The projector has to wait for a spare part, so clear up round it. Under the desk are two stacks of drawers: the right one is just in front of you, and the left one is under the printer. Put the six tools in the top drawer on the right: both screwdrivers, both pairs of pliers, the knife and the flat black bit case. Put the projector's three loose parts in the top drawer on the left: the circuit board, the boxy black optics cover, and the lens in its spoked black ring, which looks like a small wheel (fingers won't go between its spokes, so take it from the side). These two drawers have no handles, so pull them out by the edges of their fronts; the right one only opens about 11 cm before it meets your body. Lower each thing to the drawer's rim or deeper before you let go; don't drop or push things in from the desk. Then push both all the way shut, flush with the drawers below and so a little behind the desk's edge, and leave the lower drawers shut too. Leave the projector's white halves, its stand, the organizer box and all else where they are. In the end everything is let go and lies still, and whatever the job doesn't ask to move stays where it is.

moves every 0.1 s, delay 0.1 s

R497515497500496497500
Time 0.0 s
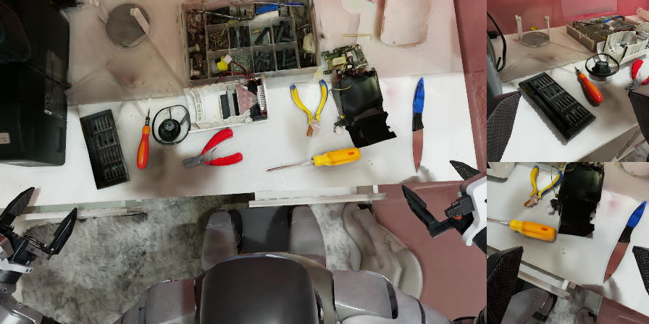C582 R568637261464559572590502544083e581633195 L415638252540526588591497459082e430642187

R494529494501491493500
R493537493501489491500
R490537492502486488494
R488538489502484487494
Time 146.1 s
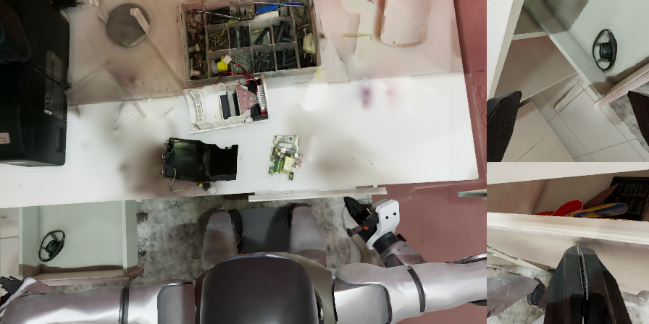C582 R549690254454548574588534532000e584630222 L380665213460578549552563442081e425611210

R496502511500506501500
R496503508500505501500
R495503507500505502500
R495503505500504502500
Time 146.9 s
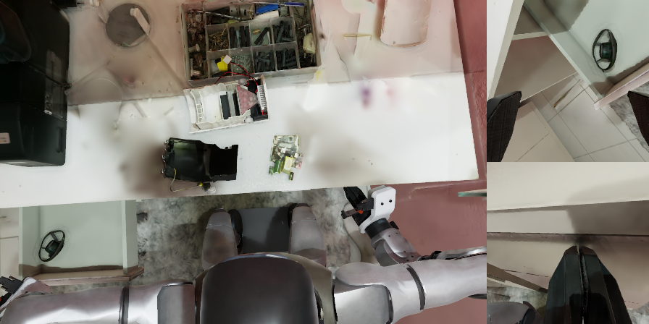C582 R549690261461545580591531526000e584633224 L380665213460578549552563442081e425611210

R495501505500503502500
R496499505500503503500
R496498505501502503500
R496496504501502503500
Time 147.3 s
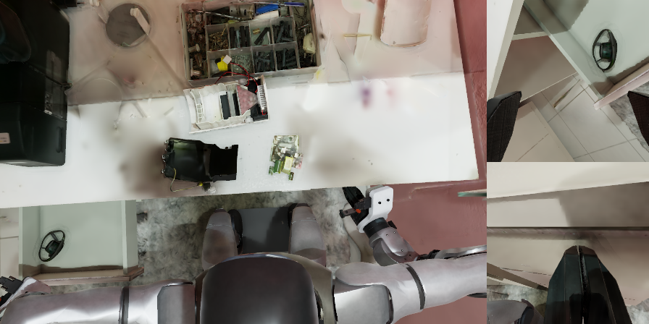C582 R549692261462547580592531525000e584634224 L380665213460578549552563442081e425611210

R496496504502502503500
R496496504502502503500
R496496505502502503500
R496496505502502503500
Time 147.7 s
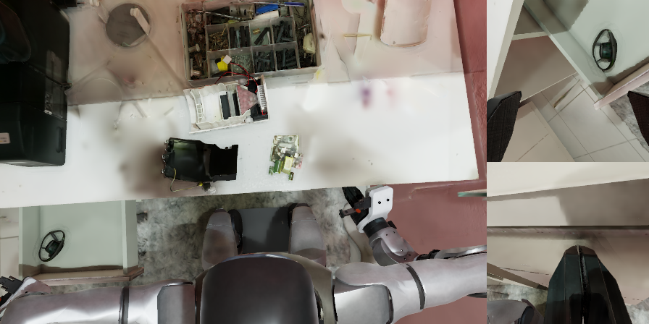C582 R549692261462547580592531525000e584634224 L380665213460578549552563442081e425611210

R496496504502502503500
R496495504502502503500
R496495505502502503500
R496496505502502503500
R496496505502502503500
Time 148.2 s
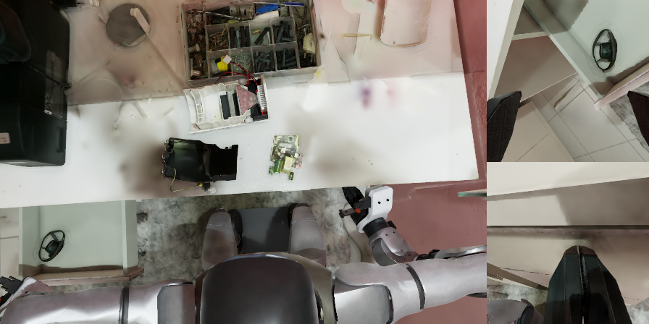C582 R549692261463547580592530525000e584633224 L380665213460578549552563442081e425611210

R496495505502502503500e500501497
R497489491502502504535
R498482478501501504535
R499479470501500503525
R497489472498498502507
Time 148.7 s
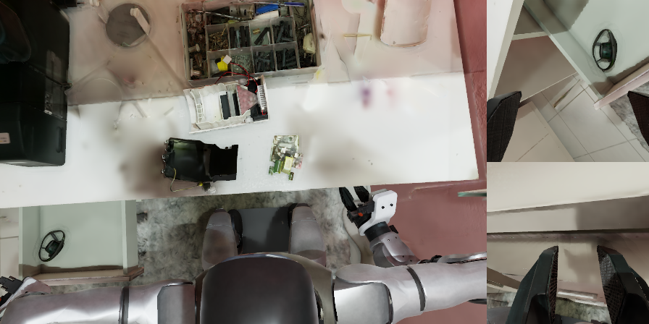C582 R549686257464543583592531524034e584631221 L380665213460578549552563442081e425611210

R497482466496497502540
R500471458495497502540
R498477465495498502533
R493488480496499504515
